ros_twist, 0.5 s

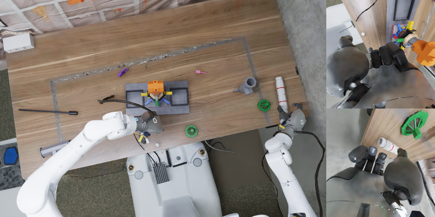R 384 -604 70, 51 -6 -86, 9 100 -2, 54, tips -56 -127 241, -54 -196 241, -11 -127 172, 11 -127 167, 23 -134 139. L 379 62 197, -5 34 -94, 43 -84 -33, 61, tips -80 130 220, -80 204 221, -32 148 127, -13 151 125, 2 166 111. Camera 290 20 1384, 16 -3 -99, -21 -98 0

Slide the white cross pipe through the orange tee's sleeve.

right_twist: {linear: {x: -0.007, y: -0.018, z: -0.009}, angular: {x: 0.03, y: 0.03, z: -0.06}}
right_gripper: {position: 0.053}
right_thumb: {thumb_x: 0.000, thumb_y: 0.000, thumb_z: 0.000}
right_index: {index_x: 0.000, index_y: 0.000, index_z: 0.000}
right_middle: {middle_x: 0.000, middle_y: 0.000, middle_z: 0.000}
right_ring: {ring_x: 0.000, ring_y: 0.000, ring_z: 0.000}
right_little: {little_x: 0.000, little_y: 0.000, little_z: 0.000}
left_twist: {linear: {x: 0.000, y: 0.000, z: 0.000}, angular: {x: 0.00, y: 0.00, z: 0.00}}
left_gripper: {position: 0.063}
left_thumb: {thumb_x: 0.000, thumb_y: 0.000, thumb_z: 0.000}
left_index: {index_x: 0.000, index_y: 0.000, index_z: 0.000}
left_middle: {middle_x: 0.000, middle_y: 0.000, middle_z: 0.000}
left_ring: {ring_x: 0.000, ring_y: 0.000, ring_z: 0.000}
left_little: {little_x: 0.000, little_y: 0.000, little_z: 0.000}
